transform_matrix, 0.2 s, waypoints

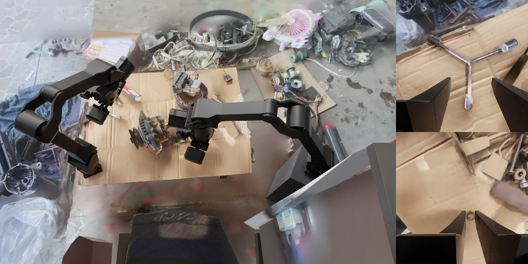R 80 3 40, 0 0 -100, 94 -35 0, 9. L 214 361 67, 8 37 -93, 94 -32 -5, 50. Camera -282 12 990, 39 1 -92, 1 -100 -1
right matrix: 0.347 0.938 0.003 0.080 0.938 -0.347 0.000 0.003 0.001 0.003 -1.000 0.040; gripper: 0.009
left matrix: 0.320 0.944 0.076 0.214 0.872 -0.325 0.367 0.361 0.371 -0.051 -0.927 0.067; gripper: 0.050

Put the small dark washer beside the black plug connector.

right matrix: 0.338 0.941 0.004 0.118 0.941 -0.338 0.002 -0.002 0.004 0.003 -1.000 0.048; gripper: 0.000
left matrix: 0.326 0.943 0.074 0.214 0.870 -0.330 0.367 0.362 0.370 -0.055 -0.927 0.067
